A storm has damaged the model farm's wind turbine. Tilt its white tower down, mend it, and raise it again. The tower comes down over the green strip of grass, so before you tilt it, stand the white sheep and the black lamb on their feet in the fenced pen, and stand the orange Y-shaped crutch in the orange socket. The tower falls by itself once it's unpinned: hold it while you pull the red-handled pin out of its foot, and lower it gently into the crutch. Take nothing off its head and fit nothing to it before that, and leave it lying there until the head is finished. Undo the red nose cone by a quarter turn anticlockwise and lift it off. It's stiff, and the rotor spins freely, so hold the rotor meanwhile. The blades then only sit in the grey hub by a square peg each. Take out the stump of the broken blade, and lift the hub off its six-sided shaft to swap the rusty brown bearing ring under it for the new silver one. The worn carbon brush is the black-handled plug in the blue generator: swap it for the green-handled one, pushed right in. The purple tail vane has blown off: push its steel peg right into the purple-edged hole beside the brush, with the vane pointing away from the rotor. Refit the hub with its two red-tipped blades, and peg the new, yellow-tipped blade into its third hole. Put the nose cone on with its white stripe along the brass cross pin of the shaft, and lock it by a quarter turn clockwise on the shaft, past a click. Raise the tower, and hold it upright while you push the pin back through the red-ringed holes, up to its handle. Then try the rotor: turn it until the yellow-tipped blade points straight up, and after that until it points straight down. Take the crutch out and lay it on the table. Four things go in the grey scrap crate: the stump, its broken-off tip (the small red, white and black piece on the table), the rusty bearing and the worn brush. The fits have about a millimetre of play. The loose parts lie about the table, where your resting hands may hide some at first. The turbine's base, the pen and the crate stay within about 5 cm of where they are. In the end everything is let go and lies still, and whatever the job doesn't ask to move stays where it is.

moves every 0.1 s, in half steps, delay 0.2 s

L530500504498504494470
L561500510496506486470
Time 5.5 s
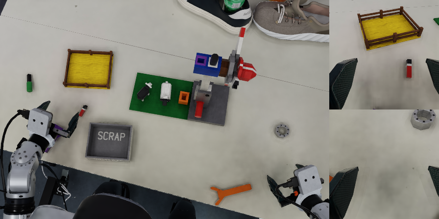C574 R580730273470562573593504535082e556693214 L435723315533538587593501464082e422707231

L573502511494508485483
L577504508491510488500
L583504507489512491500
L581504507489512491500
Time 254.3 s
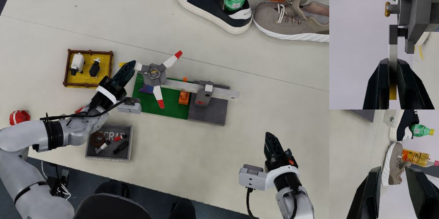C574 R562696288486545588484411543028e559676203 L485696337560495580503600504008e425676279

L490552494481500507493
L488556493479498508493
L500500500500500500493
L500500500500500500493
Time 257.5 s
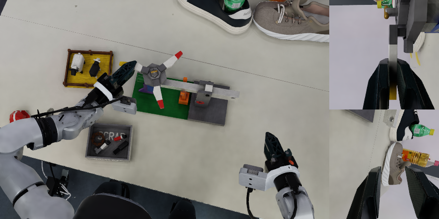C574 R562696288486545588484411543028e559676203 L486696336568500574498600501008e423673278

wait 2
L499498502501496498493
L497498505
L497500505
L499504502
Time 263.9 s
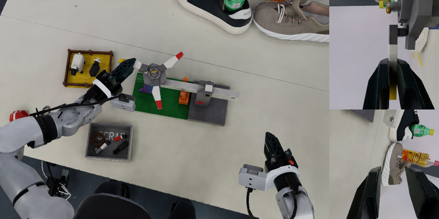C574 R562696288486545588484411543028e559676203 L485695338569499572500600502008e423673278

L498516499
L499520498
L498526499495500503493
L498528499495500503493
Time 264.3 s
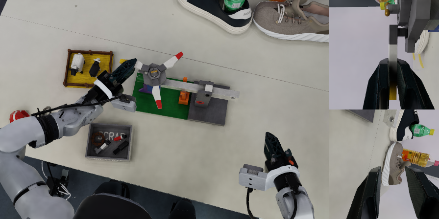C574 R562696288486545588484411543028e559676203 L486696338569497572501600504008e424674279

L497532497491498506493
L495538497489498507493
L495538495488500508493
L495544495486500508493
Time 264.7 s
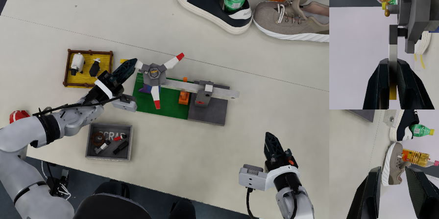C574 R562696288486545588484411543028e559676203 L486696338569495572502600505008e424675279

L493550496484500509493
L491552496482498509493
L492556494480500510493
L500500500500500500493
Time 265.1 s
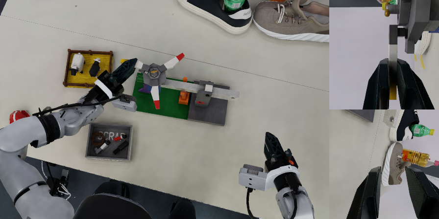C574 R562696288486545588484411543028e559676203 L486696338570494571503600505008e424675279

L500500500
L499504498
L498508501
L498508501
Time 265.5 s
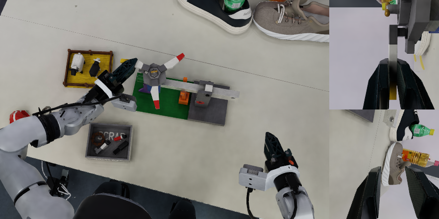C574 R562696288486545588484411543028e559676203 L486696338570495571503600504008e424675279

L498508501
L500504500493510506493
L500500500491518511493
L500500500492516508493
L499500498497508503493
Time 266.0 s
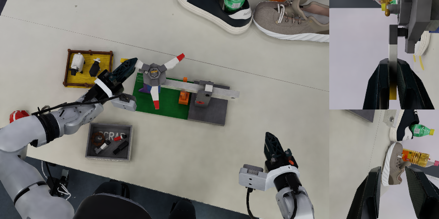C574 R562696288486545588484411543028e559676203 L486696338572497570502600503008e424674279

hold
hold
hold
hold
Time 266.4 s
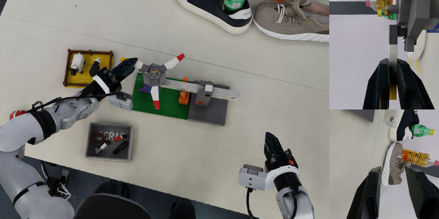C574 R562696288486545588484411543028e559676203 L486696338575500566499600500008e424673279

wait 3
L500498500504500499493
L500504500
L501508502
L502516499
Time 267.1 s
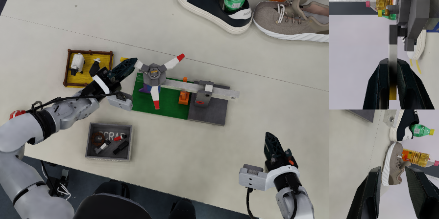C574 R562696288486545588484411543028e559676203 L486696338575500566499600501008e424673279

L500520500
L499520498
L499526498495498503493
L499528496493498506493
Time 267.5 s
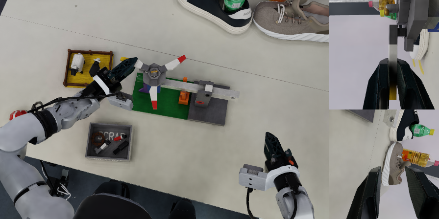C574 R562696288486545588484411543028e559676203 L486696338575497566501600503008e424674279

L499530496491500506493
L497534495490500509493
L495538491488502508493
L495540491486502508493
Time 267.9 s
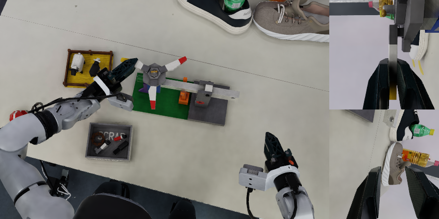C574 R562696288486545588484411543028e559676203 L486697338575497566501600503008e424674279

L492546492486500508493
L494540493488500508493
L494542491486500508493
L492548492484498509493
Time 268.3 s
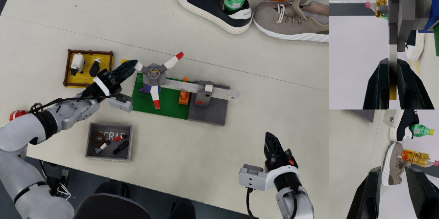C574 R562696288486545588484411543028e559676203 L486698338576499565500600501008e424674279

L492554492482498509493
L491556490482496509493
L500500500500500500493
L500500500
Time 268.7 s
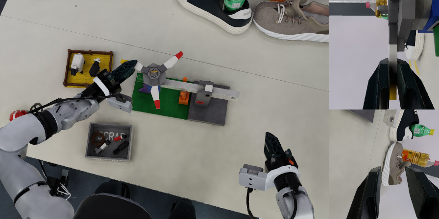C574 R562696288486545588484411543028e559676203 L486698338576499565501600501008e424675279

L498506501
L498508501
L498508501
L498508501
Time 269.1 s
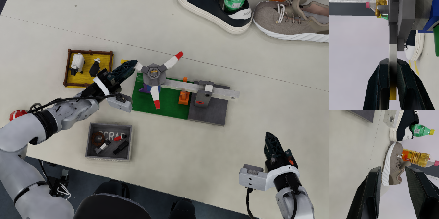C574 R562696288486545588484411543028e559676203 L486698338576499565501600501008e424675279

R492484500498498515478 L498508501496498501519
R482466501495496528478 L498508501496498501519
R468456505494496541490 L489506489498498501514
R460456507496496545500 L480498480
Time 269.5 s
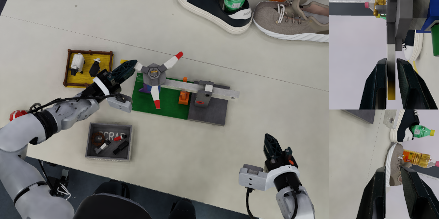C574 R561695288483546587487411545010e559676203 L486699338576500565500600499018e424675279

R446464508496496545500 L461496465500498494500
R437470511496496545500 L451496455499496490500
R425482514495496543500 L450498460495488481500
R419492516493496543500 L459496470493480473500
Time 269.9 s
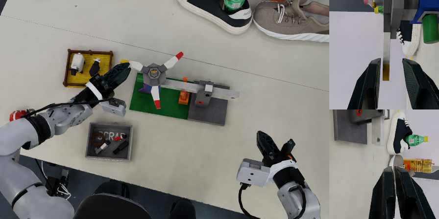C574 R554688290470543585509412547003e560673205 L480700335574500567501600499026e420674276

R442500509494498531500 L475496484494482477500
R442506509493498529500 L475494490494480479540
R433508512493498529500 L471494491496480476540
R429510513493498529500 L468498490494480477526
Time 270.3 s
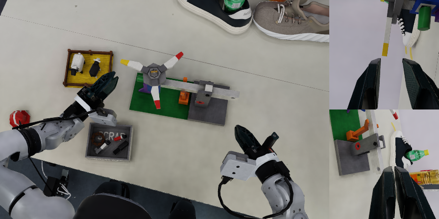C574 R541686292460537584526417549003e561672207 L473700330567494574513599496033e416673272

R428518511493498529500 L471496491494480477506
R427524514493498529500 L469496492494478477500
R423528513491498527500 L468500490494478477500
R422536511486500526500 L466500490494478477500
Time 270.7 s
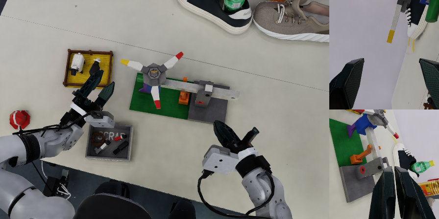C574 R529686295452530583538422550003e562671212 L467700328556489582526596495066e415674270

R422542511486500525500 L466500489494478477500
R424542510487498522500 L466502489492478477500
R425542512489498520500 L465504487491478475500
R425540512492498517500 L463504487493478475500
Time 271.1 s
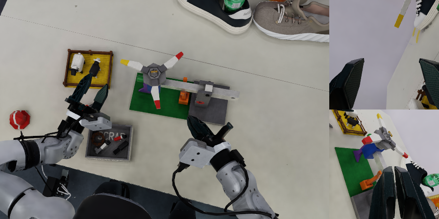C574 R514688298447524581549431553003e562678221 L462700327543485589539592496066e414675269

R430534511495498512500 L468504488494480477500
R433532512495498512500 L465506487493476473500
R429528513497498513500 L460508484490474470500
R449522510498500509500 L472508487492480477500
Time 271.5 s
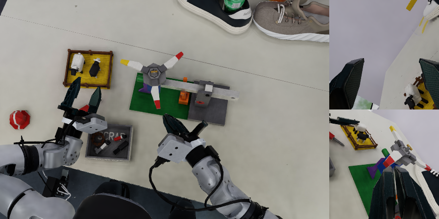C574 R501694300443521579557441557003e558688231 L455701325529484594552586499066e413676267

R478514504 L469508486491480475500
R496504501 L462510483490476472500
R496496499 L455516481489472466500
R494496500 L454514482489470466500
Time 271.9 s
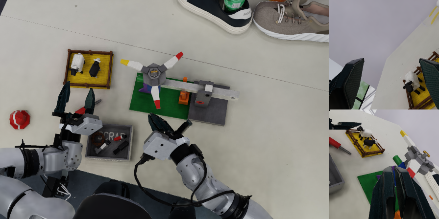C574 R494697302442520579560445558003e554694237 L449702323513485598563577504066e413677266

R494496500 L453516480488468464500
R496496499e503490505 L453518478488468464500e490514480
R498496499e505490503 L451520478488468464500e490514478
R495498497 L454516482490470463500
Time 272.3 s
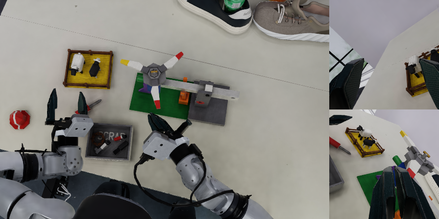C574 R494697302442519579560444557003e554694237 L440705320492491599576564512066e412678265

R495502497 L457512485492470463500
L455520481490468463500
L453524478489468466500
L453522480489468466500
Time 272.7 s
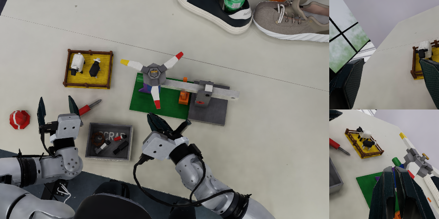C574 R493697302442519579559443557003e554693237 L432708317472500596584548524066e410680261

L455520481491470465500
L455522481490468463500
L455526479490468463500
L455526479491468465500
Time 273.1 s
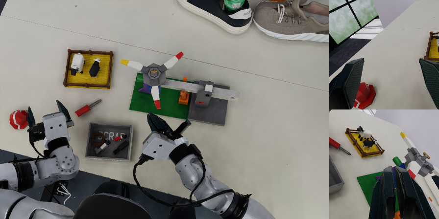C574 R493697302442519579560444557003e554693237 L423713314455514588586533538066e409681258

L453530478489468466500
L453530478489468466500
L454530477489470468500e491492482
L461528479490474472500e493494483
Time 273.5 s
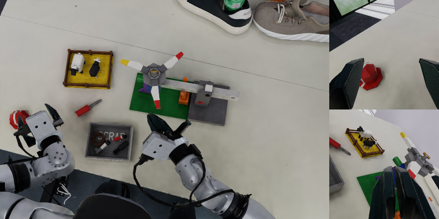C574 R493697302442519579560444557003e554693237 L415717310443529577582518554066e408680256

L471522485494480477500
Re505490503 L486510493496488486500
Re505488503 L485510492495490491500
L485512490495490491500
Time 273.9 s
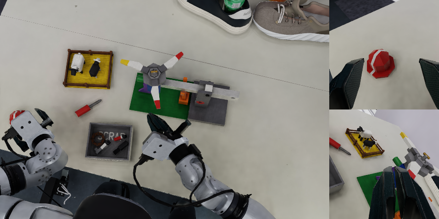C574 R493697302442519579559444557003e554693237 L409722307438542566575508565066e407679254

L483512490495490489500
R503502503 L482512488495490489500
R503502503 L482512488495490491500
L485514490495490491500
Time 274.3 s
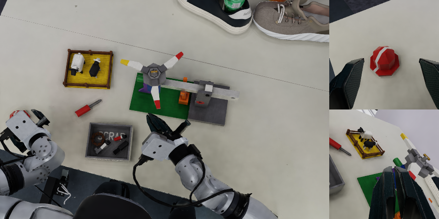C574 R493697302441519579559444558003e555692238 L406723306437547562572505569066e407678254

L487510491496492493500
L492506492497496497500
L496504493
L498502494
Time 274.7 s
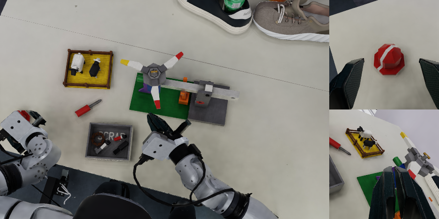C574 R493697302442519579560444558003e555691238 L404725305437551558568502573066e406677253

L498502494
L498502494
L499502496
L499502496
hold
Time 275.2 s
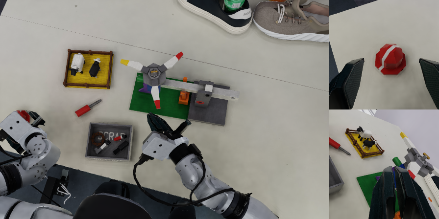C574 R493697302442519579559444557003e555691238 L404725305437551558568502573066e406676253

hold
hold
hold
L491518511
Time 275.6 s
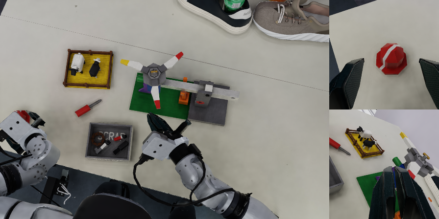C574 R493697302442519579559444557003e555691238 L404725305436551558568502573066e406677253

L480536524
L472544528
L470542527500500500500
L473538522
L477534521
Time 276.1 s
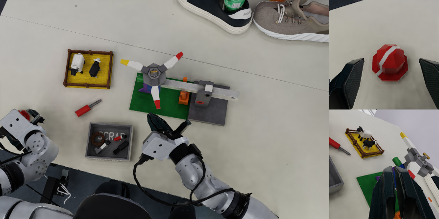C574 R493697302442519579559444557003e555691238 L401730308437551558569501573066e407681253

L485522512
L491510505
L498504501
hold
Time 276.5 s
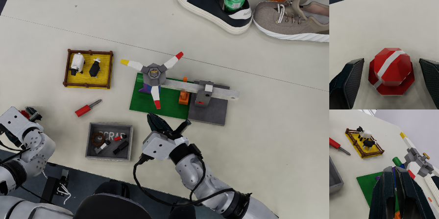C574 R493697302442519579559444557003e555691238 L398735311437551559569501573066e408684254

L500502500500498500460
L500502500500498500460
L501502502500500500474
L501500502500500500491
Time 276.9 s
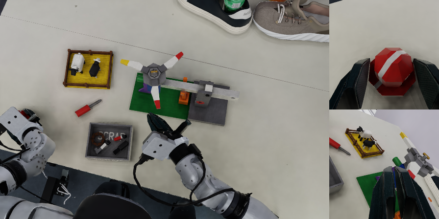C574 R493697302442519579559444557003e555691238 L398736311437551559569501573044e408685254

L500500500500500500490
L500500500500500500490
L502490499
L500480500
L500462500
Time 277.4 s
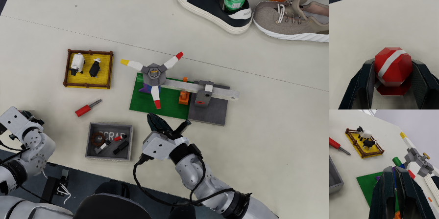C574 R493697302442519579559444557003e555691238 L398736312437551559569501573036e408684254

L499448502e489468491
L501462502e491480490
L503478505
L501486510
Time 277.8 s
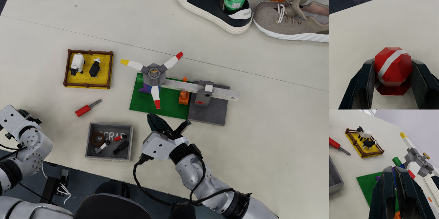C574 R493697302442519579559444557003e555691238 L397731311437552558569503573036e407681253

L499490504
L499492504
L499492502
L499494502
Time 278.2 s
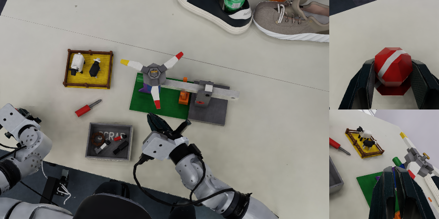C574 R493697302442519579559444557003e555691238 L398729311437552558569502572036e407680253

hold
hold
hold
L497472536498514494490
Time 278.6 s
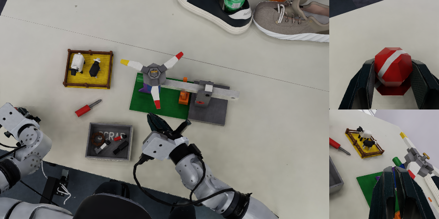C574 R493697302442519579559444557003e555691238 L398728312437551559569501573036e407679253

L495446574499526488490
L507430595498536484490
L519434594497538480490
L536428588497542482490
L545428581498542484490
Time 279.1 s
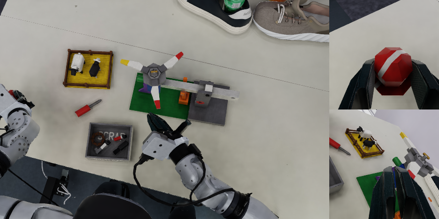C574 R493697302442519579559444557003e555691238 L398719324450555567579497561036e406673255

L560436567496542486490
L567448554495542489490
L568466536492540494490e520510536
L566476523495536497490e520514534
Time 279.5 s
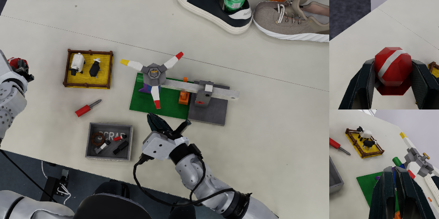C574 R493697302442519579559444557003e555691238 L408704340475557578592488538036e409673260

L557476518498530499490
L561462519502528499490
L570468514502530499490
L573478509498530501490
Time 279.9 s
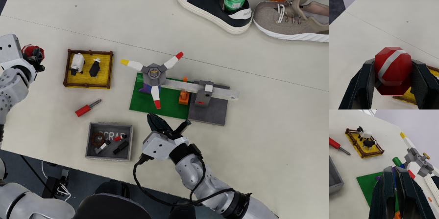C574 R493697302442519579559444557003e555691238 L420698345494558581597485518036e412674266

L576480504500530500490e524514529
L582478503502530499490e527516530
L579474501502530501490
L581462499507530502490
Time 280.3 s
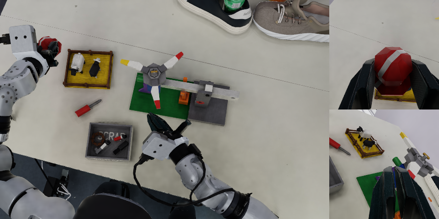C574 R493697302442519579559444557003e555691238 L433694347509558581599484500036e415673271

L587474493505530503490
L590484488503530505490
L564486491503522503490
L563488487503522503490e526514520
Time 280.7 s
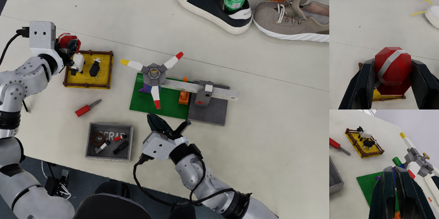C574 R493697302442519579559444557003e555691238 L447689347522556580598485483036e419674275

L574488484503524503490e531516523
L587476483507528502490
L553476490509516502490
L560488484507518504490
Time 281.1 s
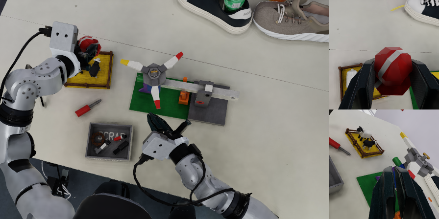C574 R493697302442519579559444557003e555691238 L459688344532556576594487470036e424676278

L575492478505522505490
L592488473505528505490
L567488480505522503490
L564494476505520505490e533508516
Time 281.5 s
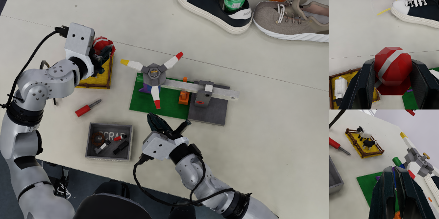C574 R493697302442519579559444557003e555691238 L469686342538554575591491460036e427677281

L575496471506522507490e540510518
L589490468508526506490
L555486481508516506490
L552496480506516507490
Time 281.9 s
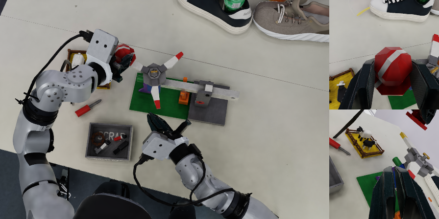C574 R493697302442519579559444557003e555691238 L481686338546554570586493449036e433678283

L552498480506516507490
L558496476507518504490
L549496481507514504490
L541496483505512503490
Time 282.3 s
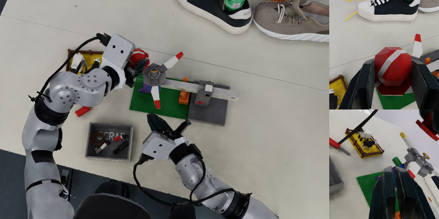C574 R493697302442519579559444557003e555691238 L489686335550554568581497442036e437679285

L536492486505510503490
L530492488505510503490
L525492491504508501490
L521498492504506501490
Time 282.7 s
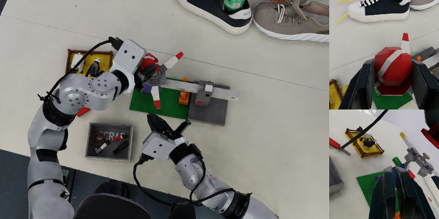C574 R493697302442519579559444557003e555691238 L494687332553554566578500438036e440679286

L521502492504506501490
L521506492504506499490
L519508493504506499490
L517500493504506499490
